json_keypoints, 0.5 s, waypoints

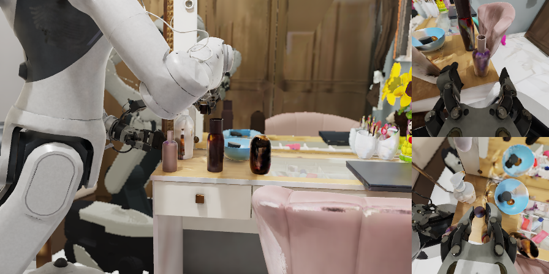R 382 63 185, 20 73 -65, 96 -27 -1, 24. L 220 50 77, 71 -66 -23, -68 -73 0, 83. Camera -98 -1087 345, 38 90 -20, 92 -39 1
{"right": {"points": [357.3, -25.1, 262.4, 360.4, 68.9, 184.7, 402.8, 56.9, 184.4]}, "left": {"points": [134.7, 130.0, 105.0, 184.8, 12.7, 76.8, 255.2, 88.2, 76.9]}}

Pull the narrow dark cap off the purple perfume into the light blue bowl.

{"right": {"points": [451.0, 19.5, 241.2, 479.9, 105.1, 161.6, 498.0, 96.5, 161.5]}, "left": {"points": [122.4, 141.1, 112.9, 172.2, 23.5, 85.2, 243.1, 99.2, 85.0]}}
